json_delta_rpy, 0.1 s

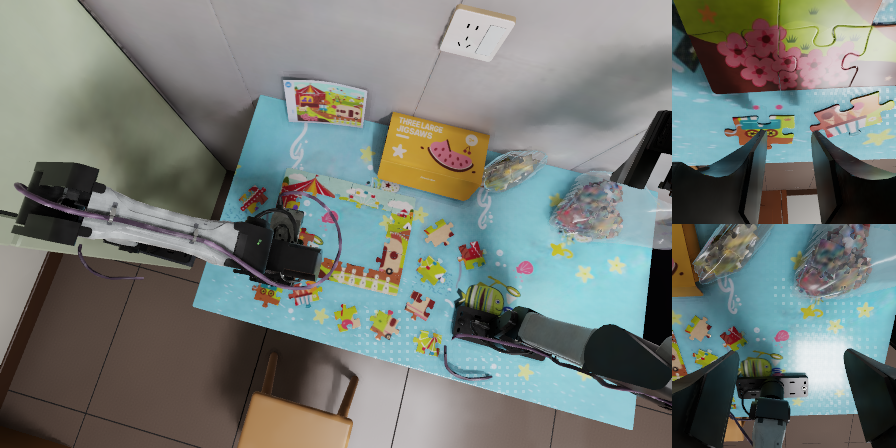R 272 -446 301, 45 -1 -89, -1 -100 0, 86. L -14 90 34, 1 -7 -100, 3 -100 7, 36. Camera -10 -35 832, 18 5 -98, 26 -97 0

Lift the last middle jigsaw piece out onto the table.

{"right": {"grip": 1.00}, "left": {"position": {"x": 13.4, "y": -2.6, "z": 2.0}, "rotation": {"roll": -0.1, "pitch": 0.0, "yaw": 0.1}, "grip": 0.42}}
